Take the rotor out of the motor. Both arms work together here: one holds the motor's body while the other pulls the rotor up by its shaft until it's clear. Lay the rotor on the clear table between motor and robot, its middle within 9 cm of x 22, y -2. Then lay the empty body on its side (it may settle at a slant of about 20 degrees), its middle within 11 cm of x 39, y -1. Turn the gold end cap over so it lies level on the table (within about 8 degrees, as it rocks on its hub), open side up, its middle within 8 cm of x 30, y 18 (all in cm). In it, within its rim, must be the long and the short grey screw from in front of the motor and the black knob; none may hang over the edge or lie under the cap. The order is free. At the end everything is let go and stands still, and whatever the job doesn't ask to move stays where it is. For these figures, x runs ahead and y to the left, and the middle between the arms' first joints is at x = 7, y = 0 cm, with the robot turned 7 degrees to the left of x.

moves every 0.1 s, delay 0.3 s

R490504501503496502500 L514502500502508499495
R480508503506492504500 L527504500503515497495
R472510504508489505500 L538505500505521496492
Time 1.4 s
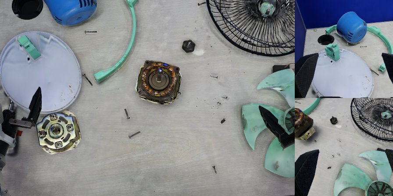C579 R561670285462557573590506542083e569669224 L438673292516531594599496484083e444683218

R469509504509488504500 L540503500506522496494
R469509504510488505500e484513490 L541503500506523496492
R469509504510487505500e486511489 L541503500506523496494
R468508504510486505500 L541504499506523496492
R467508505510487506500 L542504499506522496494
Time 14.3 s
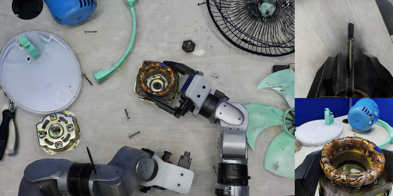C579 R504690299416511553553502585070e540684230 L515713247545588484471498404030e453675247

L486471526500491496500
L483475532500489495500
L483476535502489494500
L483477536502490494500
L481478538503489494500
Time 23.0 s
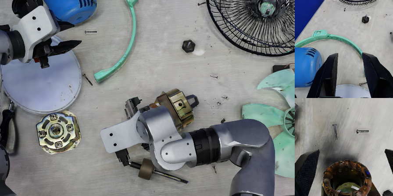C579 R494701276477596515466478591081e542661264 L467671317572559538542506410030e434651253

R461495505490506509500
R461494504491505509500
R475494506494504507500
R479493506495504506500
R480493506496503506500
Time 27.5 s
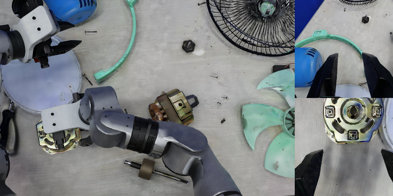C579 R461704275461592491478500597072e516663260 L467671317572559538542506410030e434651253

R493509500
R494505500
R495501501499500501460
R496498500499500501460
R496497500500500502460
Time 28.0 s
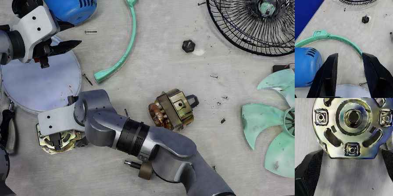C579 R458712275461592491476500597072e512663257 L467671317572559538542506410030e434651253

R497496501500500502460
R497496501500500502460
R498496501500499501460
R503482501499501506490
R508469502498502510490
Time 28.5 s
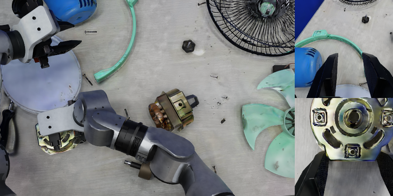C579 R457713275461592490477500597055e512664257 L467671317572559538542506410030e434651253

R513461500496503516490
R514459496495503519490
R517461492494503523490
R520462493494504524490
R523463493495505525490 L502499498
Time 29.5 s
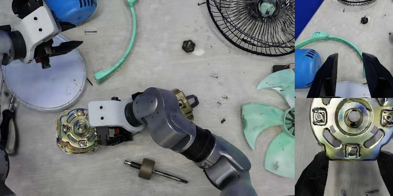C579 R474695272427567485489510599055e538675252 L468671316573558537542506409030e434651253

R529465498497505524490 L526487471497505480500
R529465498497505524490 L528485469497505479500
R521473499499504517490e517499485 L521487477498504484500
R522475498499504517490e518498485 L522487477497505484500
R524474496497504518490 L525487474496505482500
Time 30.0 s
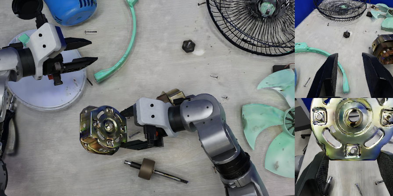C579 R487683270408537488494518598055e548680240 L476669307585542530537492407030e432657248

R519476497498503517490 L521491477497505485500
R522475498498504516490 L521489476497505484500
R525474496497504518490 L523489474497505483500
R522479497497504516490e513496485 L520491477497504485500
R521478497499503516490e514494486 L519490478497504486500
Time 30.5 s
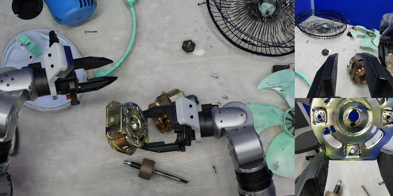C579 R496675269401515493497524597055e553680232 L486665297595522523528481406030e432665243

R521479497498503515490 L518491479497504486500
R520478496498503516490 L519492476496505485500
R515484498499503510490 L512494484498503490500
R513486498500502509490 L510494486498503492500
R512487498500502508490e509494493 L510496488498502492500
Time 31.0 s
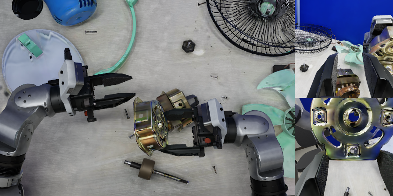C579 R505668268400493499497530595055e557679226 L495661288598502517517473405030e435671238

R512488498499502508490e511493492 L510497487497503492500
R511489498500502507490 L508498488498502493500
R508490498500501507490 L507498490498502495500
R507492499501501505490 L507499490498502495500
R508492499501501505490 L507499491498502496500
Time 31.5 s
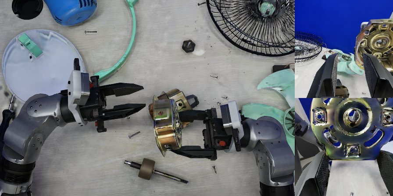C579 R510664268402483503497533594055e559678223 L499659284598491515511470405030e438675236

R508492499500501505490e507495495 L507500491498503495500
R508492499500501505490e509494495 L507500490498503496500
R506493499500501504490 L506501491498503496500
R504494499501501503490 L505502493497502498500
R503495499 L504501495498502498500
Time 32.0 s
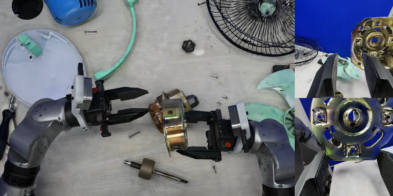C579 R512662267403477504496534594055e560677222 L501658281598486514509469405030e439677234

R503496499 L503502495
R502496499 L503502495
R502496499 L503502495
R502496499 L503502495
R502496499 L503502495
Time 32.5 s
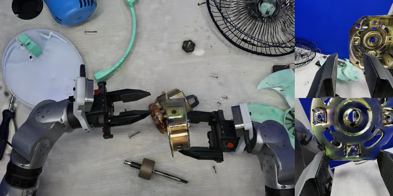C579 R513661267403475505496535594055e561676221 L502657281598484513508469405030e440677234

R503496499 L503502495
R502497500 L502502496
R502498500 L501501498
R501499500
hold
R501499500
hold
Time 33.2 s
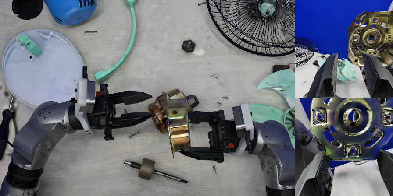C579 R513661267403474505496534594055e562676221 L502658280598483512506467406030e441678234

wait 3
L510498500
L519496501
L524495502
L523497502
L519499502
Re506495499 L516499502
Re507495499 L511500502
L508501502
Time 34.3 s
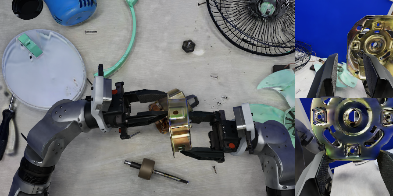C579 R513661267404474505496534594055e562676221 L510656280598482511505467406030e444679236

L504501502500499501470
L502501502500499501470
L501501501500499501483
L501501501500500501494
L501500501501500501494
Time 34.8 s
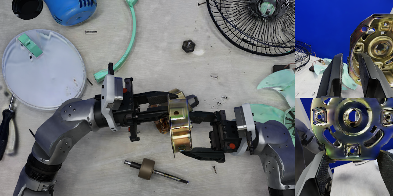C579 R514660267404474505496533594055e563675221 L513656281598483512506467406013e446679238

L501500501501500501494
R500500500500500500516
R500500500500500500516
R500500500500500500514
hold
hold
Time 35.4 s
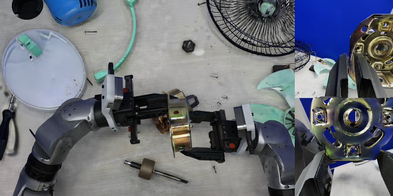C579 R513660267404474505496534594062e563675221 L513656281598483512506466406007e446679238

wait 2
R513503499 L494501499
R526507499 L489503499
R531509505501503497500 L486506498501501505494
R529509510501506494500 L484507499502502509494
R521508517502509489500e514485502 L485511499503504515494
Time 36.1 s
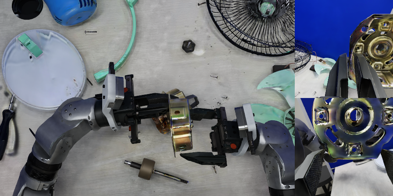C579 R515661267404474505495534594070e564674220 L513656281598484512506467406007e446678239

R516507522502512486500e515484504 L487512499504505518494
R512505525503513484495 L487515500504505520494
R511505526502514485495 L487518499503505522494
R512505527503514484495 L487519499503505522494
R512505528503514483500 L486519500503505522494
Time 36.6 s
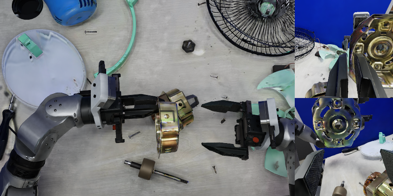C579 R525664272402487514509532594069e569669221 L507661280600503507507472404007e439673240

R512505527503514483500 L486519500504505522494
R513505527503514483500 L485519501504504522494
R513505527503514483495 L485519502503504522494
R513504528503514482495 L485519502503504522494
R513505528502514482494 L484519502503504522494
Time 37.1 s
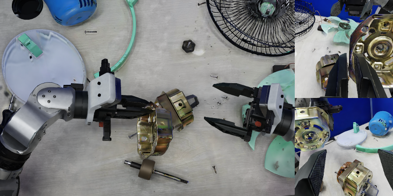C579 R529667283406508533534524591064e572665224 L502668280594535499507480402007e434664245

R512506527502514483500 L483520503504503522494
R510509525500513484500 L482519503504503522494
R508512523497513484500 L482519503504503522494
R506515522494513485500 L479520503504503523494
R503518521492513485500 L477522504504503523494
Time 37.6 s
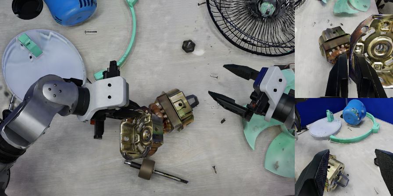C579 R532669294418528550554512583056e574662228 L497675279577563494503487401007e433655250

R501522520490512486500 L474523504505503523494
R499524518488512487500 L472524504505503522494
R499527516486513488500 L469525505505503522494
R498528516485513488500 L468525505505504522494
R498529515485513489500 L466526506506504522494
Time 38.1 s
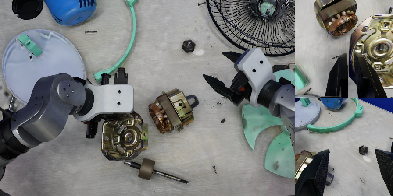C579 R532676303435549558569506572056e573660235 L489684279552585493499492400007e433649253

R498529515485513489500 L465526506506504522494
R499529514485513489500 L466527506506503521494
R499526514486512489500 L470525506505503518494
R502518509490509491500 L480516506504501512494
R503516509491508491500 L487514506504500508494
